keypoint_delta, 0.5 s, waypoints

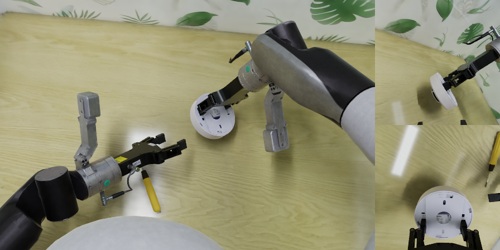R 59 1016 339, -45 89 -11, -82 -45 -35, 58. L -37 1005 258, 75 44 49, 63 -69 -36, 64. Camera 1105, 0 96 28, 100 0 0

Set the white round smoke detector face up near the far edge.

R526510501394442482472459528 L450499533497454518532489478
